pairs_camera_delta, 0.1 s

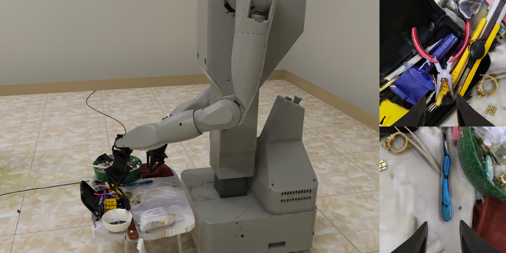R -176 188 1997, -39 90 19, -33 -33 89, 35. L -309 245 1833, -26 84 48, 53 -29 80, 33. Base. Camera 937, 0 -94 -34

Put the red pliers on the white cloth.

R: position x=+6 y=+16 z=+8 rotation rx=+1.0 ry=+1.0 rz=-4.9 grip=-6 | L: position x=+3 y=+11 z=+8 rotation rx=-0.4 ry=-0.5 rz=-1.0 grip=-1 | base forward=+0 left=+0 turn_left=+0.0
